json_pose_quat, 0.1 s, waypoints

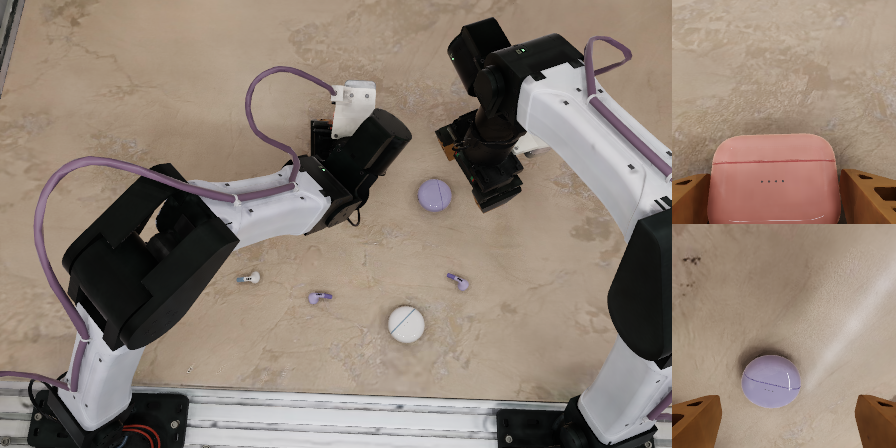R 336 -160 75, -4 2 -100, -88 -47 2, 66. L 428 1 28, 79 -3 -61, -2 -100 3, 60. Camera 18 16 802, 31 0 -95, 4 -100 1
{"right": {"position": [0.336, -0.160, 0.075], "rotation": [0.001, 0.857, -0.515, -0.021], "gripper": 0.066}, "left": {"position": [0.428, 0.001, 0.028], "rotation": [0.018, 0.897, 0.000, 0.441], "gripper": 0.060}}

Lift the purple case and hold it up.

{"right": {"rotation": [-0.002, 0.856, -0.516, -0.021]}, "left": {"position": [0.418, 0.016, 0.011], "rotation": [-0.017, 0.910, -0.009, 0.414], "gripper": 0.054}}
